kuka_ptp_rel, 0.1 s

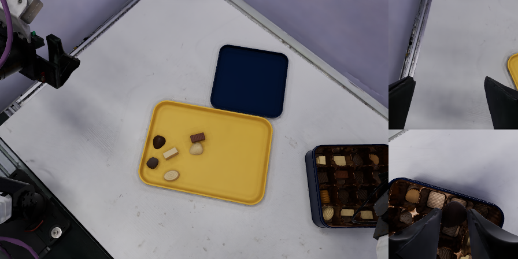R joints 9 133 116 -34 29 30, 579 -274 103, 63 -38 -68, -52 -86 -1, 32. L joints 28 58 52 -27 14 9, 293 421 223, 84 17 -51, 20 -98 0, 86. Camera 247 -6 762, 19 20 -96, 68 -73 -2

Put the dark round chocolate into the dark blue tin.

R: PTP_REL {A1 0.02, A2 0.11, A3 0.21, A4 -0.10, A5 0.01, A6 0.03}
R: GRIP(28.7)
L: GRIP(86.4)
